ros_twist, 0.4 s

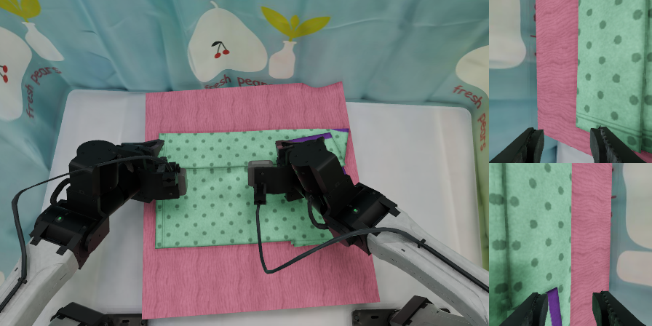R 324 -68 162, 69 36 -63, 67 3 75, 28. L 326 168 173, 70 -40 -59, -65 -1 -76, 28. Camera 50 0 881, 34 1 -94, -2 -100 -1

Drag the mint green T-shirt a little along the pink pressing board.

right_twist: {linear: {x: -0.193, y: -0.019, z: -0.011}, angular: {x: 0.09, y: 1.07, z: 0.03}}
right_gripper: {position: 0.028}
left_twist: {linear: {x: -0.195, y: 0.004, z: -0.013}, angular: {x: -0.03, y: 1.02, z: -0.01}}
left_gripper: {position: 0.028}
